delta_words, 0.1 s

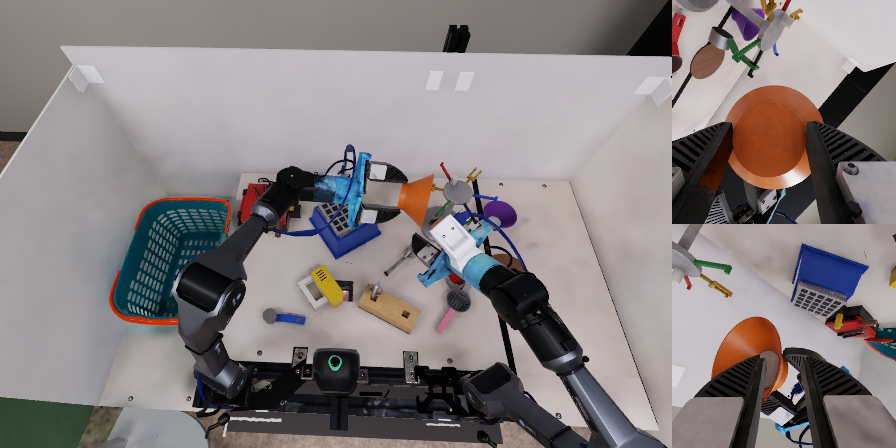R 186 639 351, -35 55 76, -76 31 -57, 32. L 134 638 447, 95 28 12, 15 -78 61, 59. Camera 1077, -1 86 50, 100 1 0

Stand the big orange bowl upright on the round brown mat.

R up 1 away 2 tipaway 1 close 1 L near 1 tipaway 0 close 40
